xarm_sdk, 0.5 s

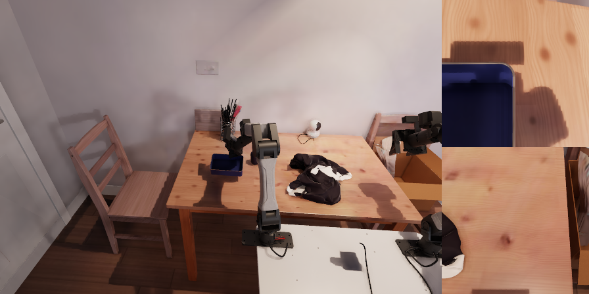R 335 -299 232, 72 2 -69, 3 -100 0, 74. L 453 467 90, 20 67 -71, 97 -5 23, 1. Camera -601 446 852, 83 6 -55, 7 -100 0
right.set_servo_cartesian([335.4, -299.0, 232.2, 180.0, -46.2, 1.7])
right.set_gripper_position(849)
left.set_servo_cartesian([453.0, 466.7, 90.1, 162.2, -41.4, 99.2])
left.set_gripper_position(12)

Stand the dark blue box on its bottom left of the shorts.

left.set_servo_cartesian([431.4, 457.5, 40.5, 181.3, -46.2, 89.0])
left.set_gripper_position(0)
